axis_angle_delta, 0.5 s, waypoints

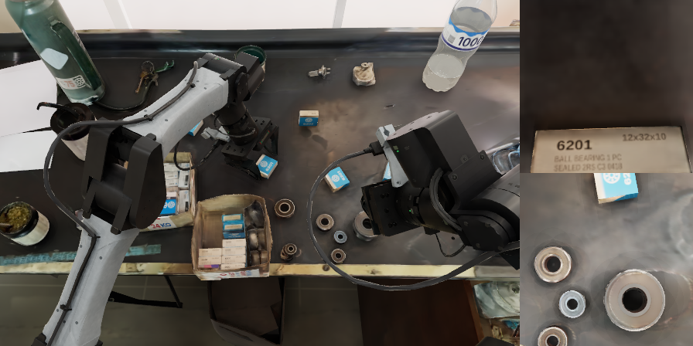R 242 -168 195, 47 15 -87, 31 -95 0, 59. L 406 19 23, -21 -40 -90, 86 -50 2, 67. Camera -3 0 708, 49 3 -87, 2 -100 -3

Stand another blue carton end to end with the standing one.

right position: 0.0 0.0 0.0; gripper: 5.9
left position: 0.1 0.1 -0.6; rotation: 0.99 -0.14 0.08 1.4; gripper: 6.7
